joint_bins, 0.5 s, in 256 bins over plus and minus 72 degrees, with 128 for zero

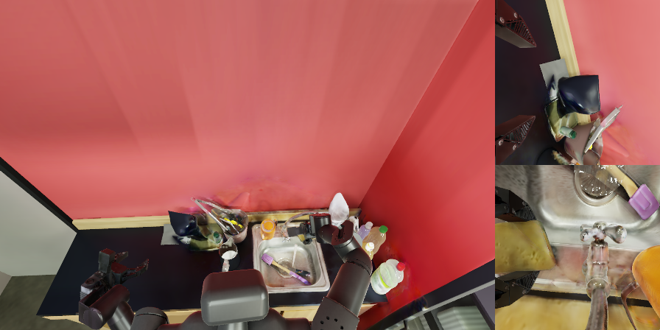R joints -84 -39 135 -62 -29 6 23, 550 -354 1, 31 4 -95, 95 9 31, 67. L joints 5 7 48 -130 -32 47 -91, 364 455 245, 75 -27 -60, -34 -94 -1, 103. Camera -65 -53 1286, 68 0 -73, -3 -100 -3

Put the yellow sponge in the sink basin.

127 127 128 127 128 128 128 63 128 128 128 128 128 128 128 255
